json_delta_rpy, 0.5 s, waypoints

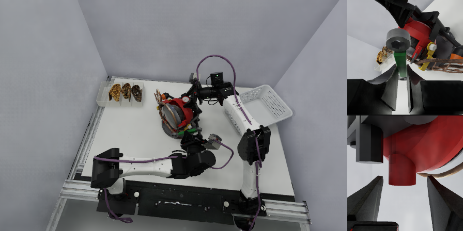R 454 17 231, 9 92 -38, -100 10 -1, 70. L 246 -1 254, 99 0 -12, -8 -70 -71, 15. Camera -130 46 985, 53 3 -84, 9 -100 2

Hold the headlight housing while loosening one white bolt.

{"right": {"position": {"x": 0.5, "y": 0.3, "z": 2.2}, "rotation": {"roll": 0.2, "pitch": -0.3, "yaw": 0.0}, "grip": 0.71}, "left": {"position": {"x": 0.1, "y": 0.0, "z": 0.1}, "grip": 0.00}}
